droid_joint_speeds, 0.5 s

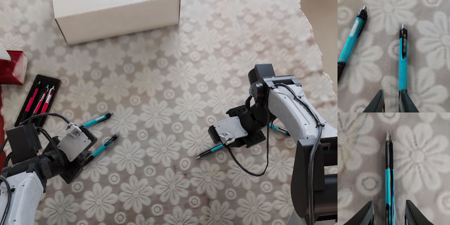R joints -2 113 72 -62 -28 -114, 304 -164 47, -16 47 -87, 95 33 0, 31. L joints 12 93 46 -25 32 60, 324 207 53, 37 -46 -81, -80 -60 -2, 17. Camera 99 18 951, 32 -4 -95, -14 -99 0

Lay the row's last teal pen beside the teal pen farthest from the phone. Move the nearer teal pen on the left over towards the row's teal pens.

[0.00, 0.00, 0.00, 0.00, 0.00, 0.00, 0.68, -0.02, 0.00, 0.00, -0.02, -0.01, 0.00, 0.83]
